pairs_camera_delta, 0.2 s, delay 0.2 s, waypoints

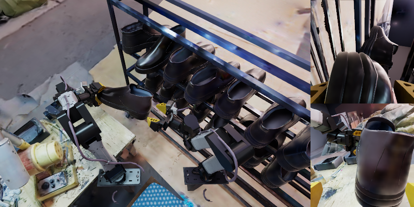R -5 44 849, -88 -43 18, 42 -57 70, 94. L -276 -59 941, 70 -34 63, 23 -73 -64, 63. Camera 934, -1 -53 -85

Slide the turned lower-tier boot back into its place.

R: position x=+12 y=-2 z=+4 rotation rx=-0.7 ry=-0.8 rz=+0.7 grip=+1 | L: position x=+24 y=-13 z=-25 rotation rx=+3.2 ry=+6.6 rz=+1.8 grip=-41
